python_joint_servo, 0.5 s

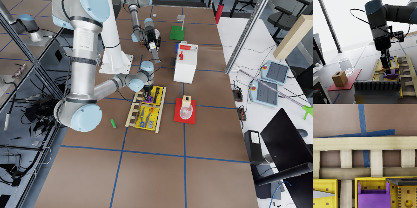R joints 31 -95 116 -71 111 -107, 321 -399 53, 0 1 -100, 12 99 1, 61. L joints -17 -119 -85 -186 -89 6, 334 -35 192, 24 -93 -26, -95 -16 -28, 43. Camera 422 -1125 1014, -3 57 -82, 100 8 1
right.servo_j([0.548, -1.664, 2.022, -1.231, 1.943, -1.862])
right.gripper.move(0.061)
left.servo_j([-0.303, -2.081, -1.480, -3.241, -1.560, 0.106])
left.gripper.move(0.043)

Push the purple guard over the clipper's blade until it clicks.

right.servo_j([0.525, -1.652, 1.964, -1.175, 1.927, -1.845])
left.gripper.move(0.003)
